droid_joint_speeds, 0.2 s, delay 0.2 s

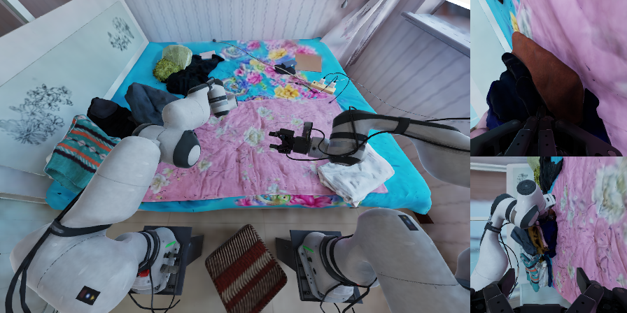R joints 92 -69 -96 -154 61 172 -59, 458 -143 189, 36 90 -24, -9 -23 -97, 89. L joints -20 75 0 -47 63 87 -11, 734 349 79, 4 93 -36, -44 -31 -85, 1. Camera 75 5 715, 48 3 -88, 3 -100 -2

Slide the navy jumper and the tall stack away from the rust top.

[-0.01, 0.02, 0.01, 0.00, 0.00, -0.01, 0.01, 0.00, 0.06, -0.10, 0.01, -0.18, 0.02, 0.08, -0.06, 1.00]
